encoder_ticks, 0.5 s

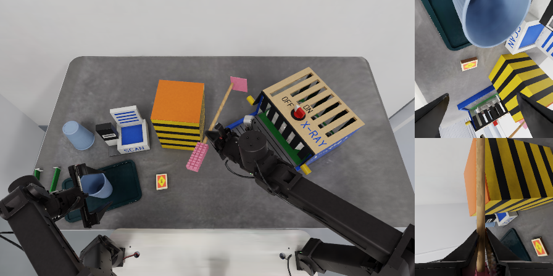R joints 47 77 56 2 -2 83, 315 12 260, 62 70 -36, -19 -31 -93, 9. L joints 47 57 49 -82 45 -48, 182 308 176, 49 -49 -72, 87 24 43, 88. Camera 2 8 893, 43 1 -90, 2 -100 0
2578,2926,2688,2065,2029,2994,9,2587,2699,2605,1118,2563,1501,88

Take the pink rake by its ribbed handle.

2578,2926,2688,2065,2029,2994,0,2420,2479,2521,1279,2668,1369,89
